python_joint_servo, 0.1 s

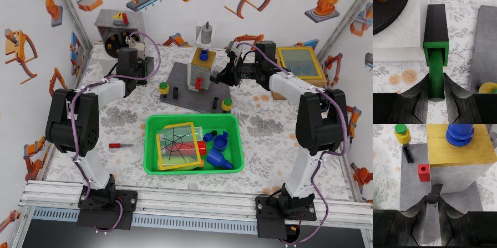R joints 14 114 81 -1 -52 -28, 462 -71 151, 31 88 -36, 94 -34 0, 17. L joints -8 102 64 5 -5 -2, 488 246 108, 83 -4 -56, -7 -100 -2, 20. Camera -131 35 850, 47 1 -88, 5 -100 1
right.servo_j([0.246, 1.983, 1.405, -0.018, -0.911, -0.481])
right.gripper.move(0.017)
left.servo_j([-0.141, 1.782, 1.125, 0.084, -0.089, -0.028])
left.gripper.move(0.020)

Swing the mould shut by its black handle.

right.servo_j([0.260, 1.995, 1.419, -0.020, -0.900, -0.481])
right.gripper.move(0.002)
left.servo_j([-0.140, 1.785, 1.115, 0.113, -0.086, -0.048])
left.gripper.move(0.017)
